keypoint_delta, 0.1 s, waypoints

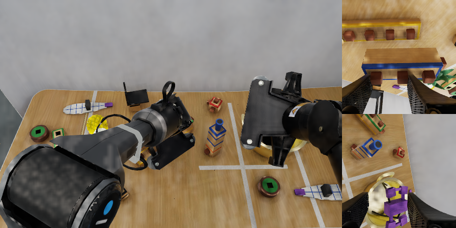R 197 437 322, -8 77 63, 19 -61 77, 50. L -66 563 372, -32 86 39, -79 -1 -61, 45. Camera 661, 0 80 60, 100 0 0

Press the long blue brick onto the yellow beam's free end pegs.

R499500500500503496501498503 L495516480509500507487499493
